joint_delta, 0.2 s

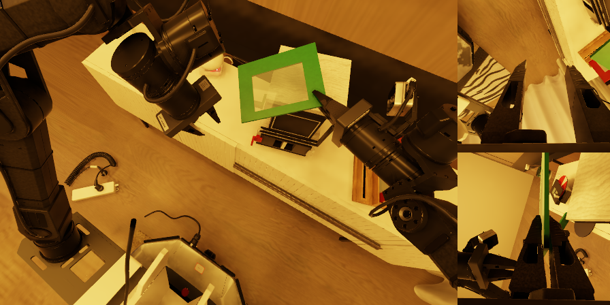R joints 25 97 -87 -17 39 48, 473 -42 594, 41 90 -13, 29 -26 -92, 4. L joints -55 98 -127 78 21 -106, 332 110 560, 23 -31 -92, 86 -38 34, 33. Camera 183 -33 919, 32 21 -92, 54 -84 0

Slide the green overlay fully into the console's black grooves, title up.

R549477556489474423496 L473506483510518460499
